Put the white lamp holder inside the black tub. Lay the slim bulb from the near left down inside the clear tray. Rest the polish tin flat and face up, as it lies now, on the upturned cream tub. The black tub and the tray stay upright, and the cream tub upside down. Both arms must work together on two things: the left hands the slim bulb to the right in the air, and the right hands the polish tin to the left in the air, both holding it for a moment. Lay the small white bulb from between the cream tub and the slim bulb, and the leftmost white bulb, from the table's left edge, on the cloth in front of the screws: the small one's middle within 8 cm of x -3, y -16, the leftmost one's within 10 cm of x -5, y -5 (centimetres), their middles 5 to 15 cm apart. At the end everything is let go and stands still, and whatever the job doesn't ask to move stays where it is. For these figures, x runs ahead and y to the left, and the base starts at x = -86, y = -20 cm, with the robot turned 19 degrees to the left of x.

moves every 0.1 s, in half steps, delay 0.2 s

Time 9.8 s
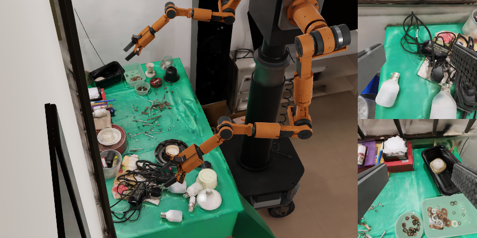C545 R427849715427566483480503598073e563808748 L481861524427566483478500598074e618811551 E500545

R556560560503500493493 L553542541490472466500
R564568570503502493495 L566550550490468459489e449490584
R567570572503502494500 L571552555488466457489e443486560
R569572573501500494500 L573552553486468457492
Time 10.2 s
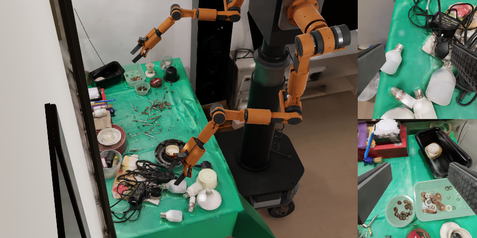C545 R437860724429569484480502598066e571808754 L492869531448579467462513591072e611810570 E500545

R571574575502500492500 L570552557486468457500
R564566570503502493500 L561546551487470461500e416474524
R557560562503502493500 L551536543488472465500e411474497
R543544543 L538524526491482474500
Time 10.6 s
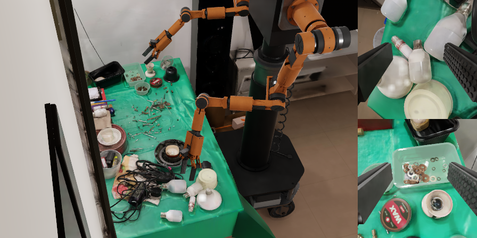C545 R451874740432572486481502598065e583807765 L508881543487586450448536577061e597805582 E500545

R529530530 L523514519495488483500
R513514515 L510508510500494492500
R503502505 Le491500486
Le497504483
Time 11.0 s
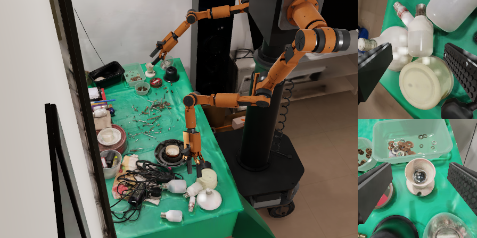C545 R460884749434574487482501598065e589805771 L515887549509583445446550568061e583801583 E500545

hold
hold
hold
hold
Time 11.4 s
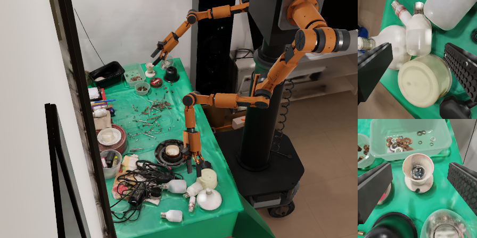C545 R460884749435575487482501598065e589805771 L516887549509584446446550568061e582801580 E500545

hold
R494510497502500498500 L502514490
R489518496 L502528480498498500500
R485518495 L501534474e484502458
R485518495 L501536472e483504450
R483518495 L503532472
R483518495 L502528480
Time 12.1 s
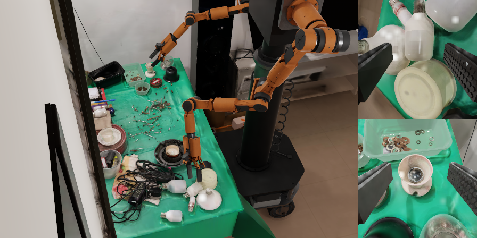C545 R457887750435575489482499598065e586806770 L516894544510583445445550567061e580802576 E500545

R487514495 L501524484
R488510498 L503520486e488498467
R492506498500500500493 L502512490500498500493e488500467
R496504499500500500493 L502504492500500498493
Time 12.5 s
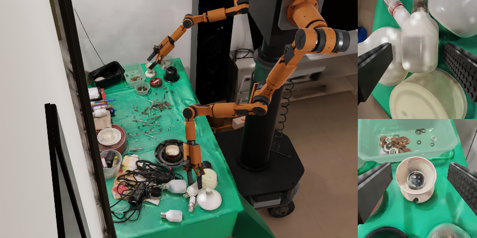C545 R454890749435575489482500598065e582806769 L516899541509583445445550567061e579802571 E500545

R498502498500500500486 L498500498500500500486
R500500498500500500486 L498500500500500500486
R500500500500500500486 L500500500500500500486
R500500500498500500486 L500500500500500500486
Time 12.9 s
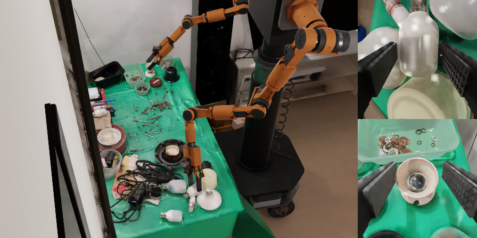C545 R453891749435575488482500598049e581806768 L517900540510583445445550567046e578802568 E500545

R500498500500500500493 L500500500500500500493
R500500500500500500493 L500500500500500500493
R500500498500498500493 L502500500500500500493
hold
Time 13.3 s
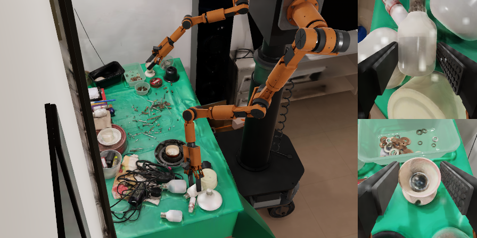C545 R453891748435575488482500598048e581806768 L516900540510583445445550567046e578802568 E500545

hold
hold
R500484500 L500484500
R500470500 L500468500
R500454500 L500464500
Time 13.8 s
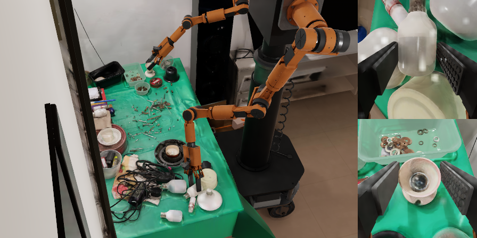C545 R453890747435575488481500598048e582806769 L516898541510583446445550567046e578802568 E500545

R500442500 L502464500e508506479
R482442497500502500490 L501462506502502500490e507506473
R465446493500504500490 L500462512502506500490
R441444487500506500490 L499454536508514500490
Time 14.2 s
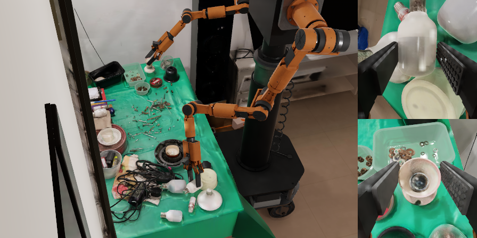C545 R453880747435575488482501598048e582806769 L516891541509583446445550567046e580803566 E500545

R424442483500508500490 L499446559515522499490
R412452479500508502490 L500456587515524499490
R409466476500506502490 L498466607514524501490e506502509
R407482476500506500490 L496478617520534500490e507504495
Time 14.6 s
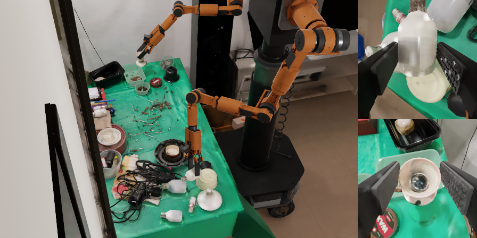C545 R439868745434575491487500599048e571806764 L515880551503587451455545577046e585805565 E500545

R403492477500508500490 L496488617525544499490
R403500475500508502490 L497496620525540499490
R405504476500508502490 L497502620522536500490
R419506478500506500490 L495502621520534500490e493498505
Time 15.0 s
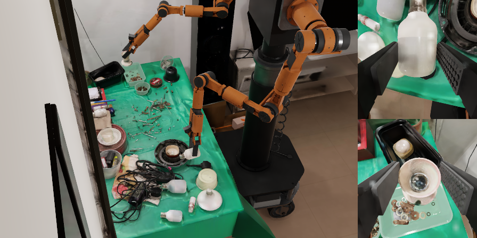C545 R419866741434575495494501600048e551803754 L514876576492594466479531592046e587806567 E500545

R428504480500504500490 L495502619520534500490e485494505
R450504486 L493504619520534500490
R465500491502502502490 L495508619520534500490
R482500497 L495512619520534500490
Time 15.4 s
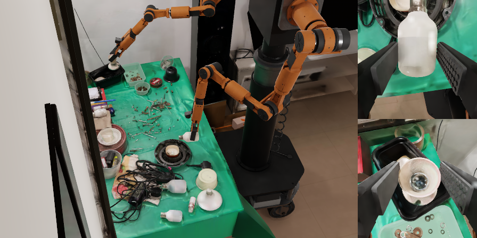C545 R402868737434575498499501600048e535797747 L513877606485598488508514599045e586806570 E500545

L495516619521534498490
L495520619521534498490
L496524617520534500490
L496530615520534500490
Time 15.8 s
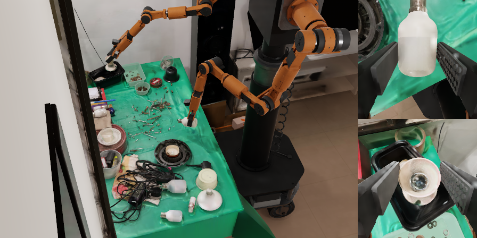C545 R401869737434575499499500600048e532795745 L512881632486599507535498594045e582803576 E500545

L496532615520532500490
L496530605520530500490
L496530595518528499490
L495522568512518500490
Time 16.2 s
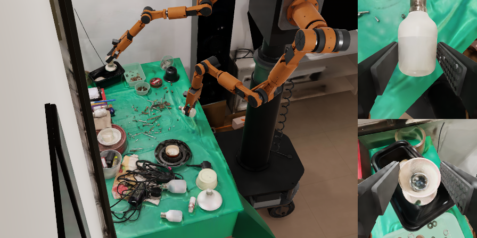C545 R401869737434575499499500600048e532795745 L512888654489597524555486582045e577799582 E500545

L495512548508512500490
L497506524504506499490
L495500503
hold
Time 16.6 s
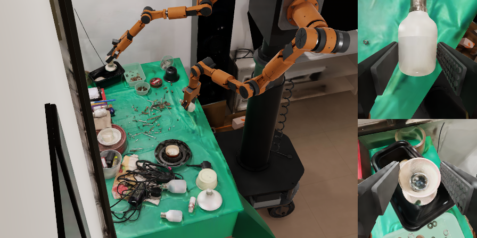C545 R400869737434575499499500600048e532795745 L511892668494594533566479572045e569793586 E500545

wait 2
R498518498 L500506500
R497538495 L502512500
R497552495 L502516500
R498560498 L500520500
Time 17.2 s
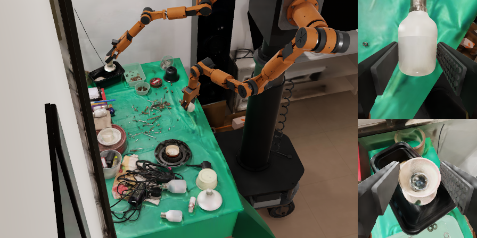C545 R400873737434575500499500600048e530794745 L511894668494594533566479572045e567792586 E500545

R500554500 L500516500
R498546500 L498510500
R498532498 L498508502
R498518498 L500508500
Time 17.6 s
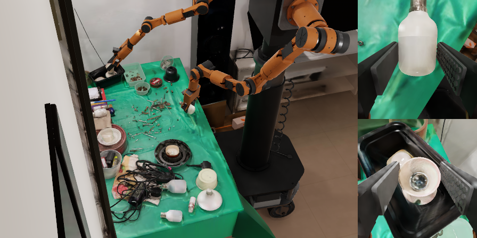C545 R400885736434575500499499600048e526791743 L511897668494594533566479572045e565791586 E500545

R500514500 L500506500
R498510500 L500504500
R498508500498502500514 L500502500500500502515
R498502500498502500512 L500504500500500500515
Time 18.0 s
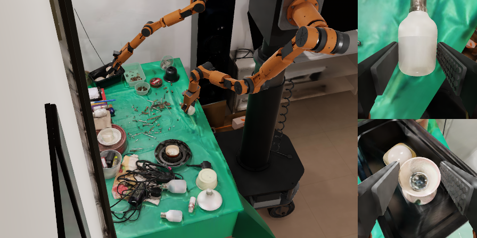C545 R400889736434575500499500600048e523788742 L511898668494594533566479572045e564790587 E500545

R500500498500500500510 L500502500500502500512
hold
hold
hold
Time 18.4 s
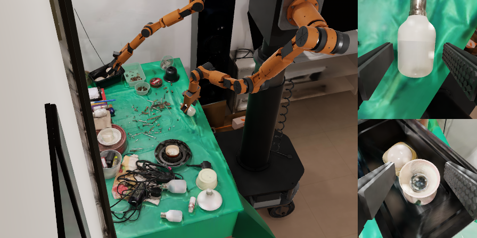C545 R399889736434575500500500600058e522787742 L511899668494594533566479572059e563790586 E500545

hold
R510490500 L502480492
R518480499 L503458484
R536480501502496498514 L501460453500496502505
R545476501501496496514 L498466428499492504505e553550439
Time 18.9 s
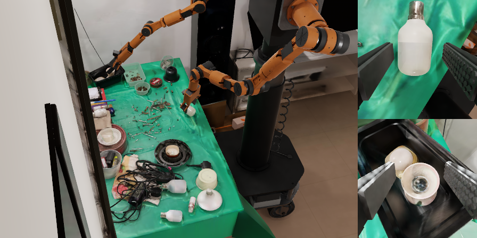C545 R401886736433574500500501600058e527791743 L511894667493594534566479572059e565792581 E500545

R565486498502492490510 L495474399497490506505e572556434
R578490495504486489500 L494476383499486506500
R589498495505484487500 L492480374497484507500
R593502494503486484500 L494480375497486507500e568532432
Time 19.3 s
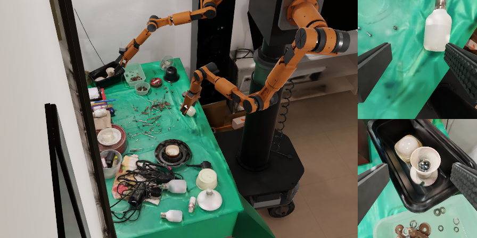C545 R413882733438578496493499600071e540800746 L509886647487594533561482577063e575801567 E500545

R593510494503484484500 L494482375499488506500e574528443
R593518494503482482500 L494486375499484506500
R593524495503484482500 L494490375497484507500
R591526495505484485500 L492492374497484507500
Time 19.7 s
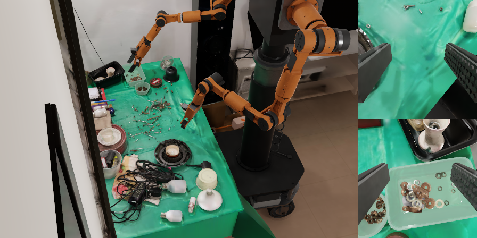C545 R431883732447584491482499598071e552804751 L507882624479593530554486583063e586806552 E500545

R591528493505484487500 L492494374498486508500
R589528493503484486500 L492496374498486508500e551498437
R589528495503484484500 L494500375498484508500e550494442
R587526494503484484500 L493502376499484506500
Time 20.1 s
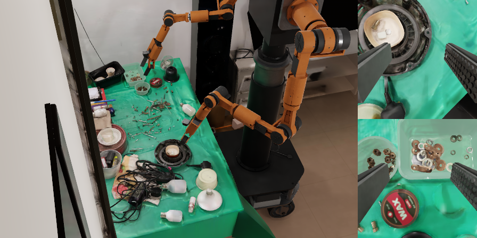C545 R450888731458590488470499595071e561807755 L505880596470592525545491589063e596806535 E500545

R573522494503486486500 L493504376497486506500
R562520496504488489500 L491504376497486507500
R543514498503492493500 L493508376498486508500
R529510499501494494500 L494512375498486508500
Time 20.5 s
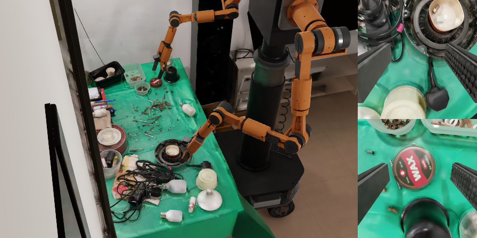C545 R469894729470594486458500591071e568807759 L502881565461590518533495594063e606803521 E500545

R515504499 L492516374498486508500
R504500501 L491516376498486508500
L493518378499484506500e522482470
L493522378499484506500e517484475
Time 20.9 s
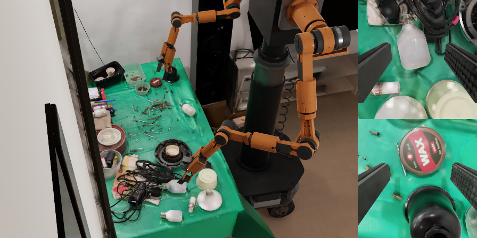C545 R472895729473595486456501590071e570808760 L500883541454588514525497597063e612799511 E500545

L491522388498486508500
L493520397498488508500
L496514426499492504500
L495508450500494502500
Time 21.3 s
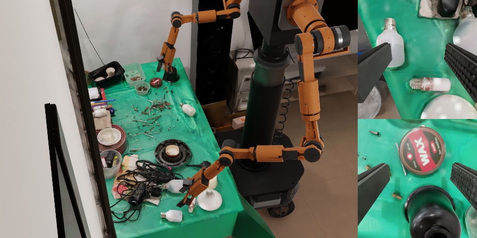C545 R472895729473595486456501590071e570808760 L498888513448585507513500599063e616795505 E500545

L496504477
L499500496
hold
hold
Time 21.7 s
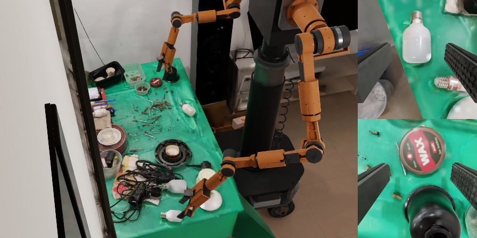C545 R472895729473595486456501590071e569808760 L499890507447585506510500599063e615794503 E500545

R498516502 L492518498
R495532503 L484536499500496500500
R496536501 L479534502
R494534501 L479532504
R492526498 L481528502
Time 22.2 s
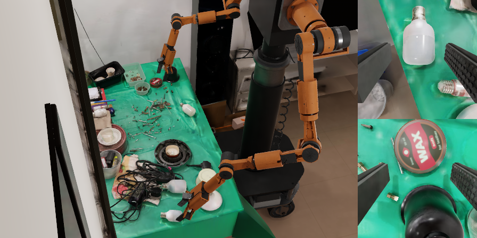C545 R472900731473595486456500590071e569808759 L496896507448585505508500600063e612795506 E500545

R491520494 L483526503
R489510492 L489514502
R485502493 L496502501
R491500496 L498500502
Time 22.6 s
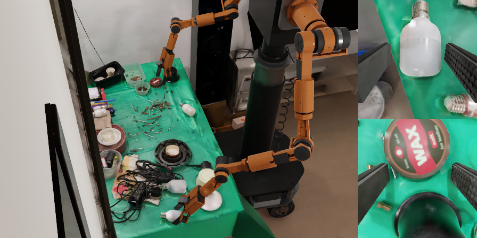C545 R471904730473595486456501590071e567808758 L494901506448585504508500600063e607796508 E500545

hold
hold
hold
hold
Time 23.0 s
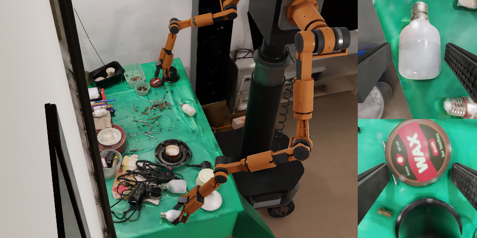C545 R469905729473595486456501590071e565807757 L493901507447585504508500600063e607796508 E500545

R497500495
R495502493
R495500495500500500494 L500500500500500500494
R498500498500500500494 L498502500500500500494
R500500500500500500489 L500502500500500500489
R500500500500500500489 L500500500500500500489
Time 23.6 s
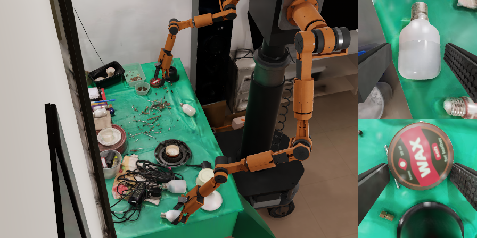C545 R468905728473595486456501590068e564807756 L493901507447585504509500600057e606796508 E500545

R500500500500500500494 L500500500500500500489
R500500500500500500494 L500500500500500500489
R500500500500500500494 L500500500500500500489
R500500500500500500504 L500500500500500500494
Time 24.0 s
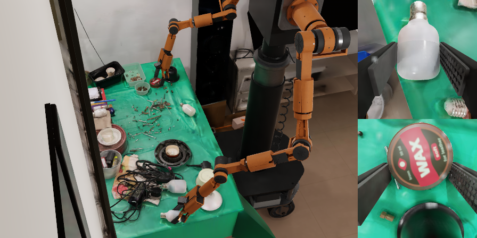C545 R468905728473595486456501590067e564807756 L493901507447585504509500600047e606796508 E500545

R500484500 L501480504500500500494
R500470500 L500458510500500500494
R500454498 L508450544500506500504
R501442494500498500500 L516448576498512500500
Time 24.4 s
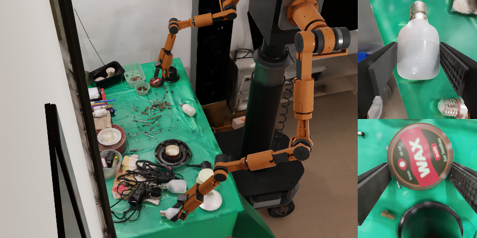C545 R468903728473595486455501589068e565807757 L492898508447585505508499600047e608796508 E500545

R506444471500482500500 L521446594498514500500
R512448449500470500500 L521444602500514500500
R514466440500462500500 L521448604500514500500
R513480435500456502500 L520452606500514500500
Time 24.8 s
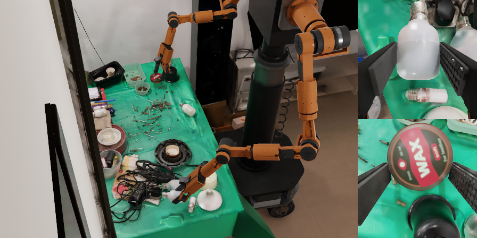C545 R470890721475595483445501583068e564807758 L495884527448585509518500598047e614798511 E500545

R516484430500452502500 L521460612500514500500
R517486424500448500500 L521466614500514500500
R516488416500448500500 L520474616500514500500
R517488410500448500500 L522482616500514500500
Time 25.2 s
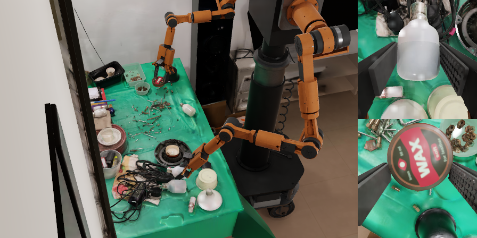C545 R473886707482595475418500557068e559806756 L500875551449585515529501596047e617802518 E500545

R520488406500446500500 L522488618502514500500
R520488406500446500500 L520494618502514500500
R518488408500448500500 L522502618500514500500
R518488408498448500500 L522508618500514500500
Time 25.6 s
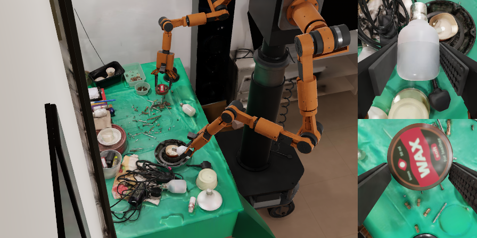C545 R478884687494595470402499518068e550804749 L505872577451585521539500592047e616807529 E500545

R518490406498450500500 L520516618500514500500
R518490406500452500500 L520522618500514500500
R516490418500458500500 L521530616500514500500
R512492429500464500500 L519536614500514500500
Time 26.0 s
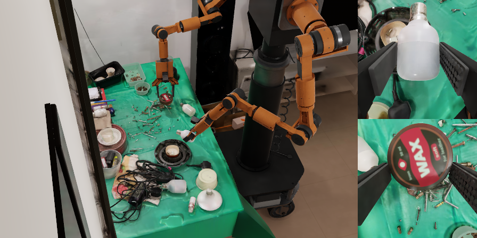C545 R482883670505595470401500483068e542801739 L509875599453585525547500588047e615810541 E500545

R510496449500474500500 L519542612500514500500
R507494465500482500500 L520546608500514500500
R503498482500492500500 L518546597502514500500
R499498494 L514542588502512500500
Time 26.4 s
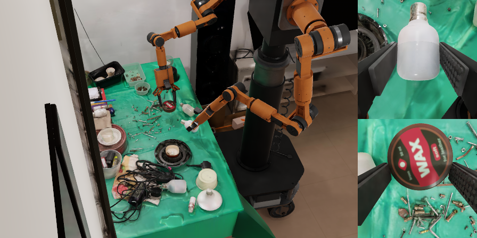C545 R485882656513595472409500458067e535797728 L514885627457585530558500582047e613812557 E500545

L510532565500508500500e496498554
L506520544500506500500e500498543
L502508521
L501500504
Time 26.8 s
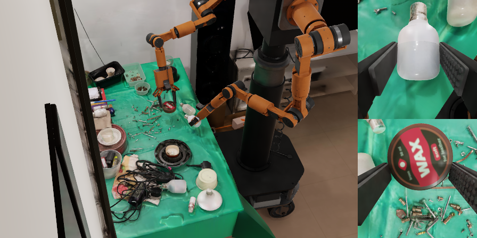C545 R485881655513595472409500458067e534796727 L516893641459585534563500577047e612812566 E500545

hold
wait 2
L500514500
L500526500
L500524500
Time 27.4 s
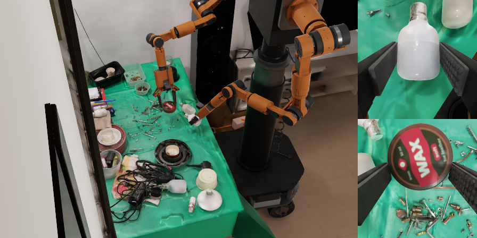C545 R485881655513595472409500458067e534796727 L517894642459585534564500577047e612812568 E500545

L500520502
L500514502
L498510500
L498506500500498500514
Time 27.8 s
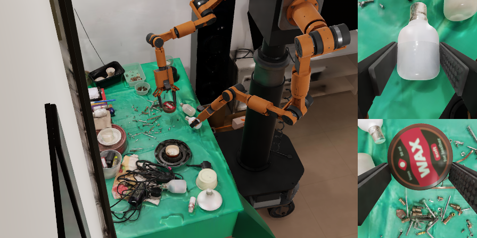C545 R485881655513595472409500458067e534796727 L518899642460585534564500577047e611811568 E500545

L500502500500498500513
L500500500500500500510
hold
hold
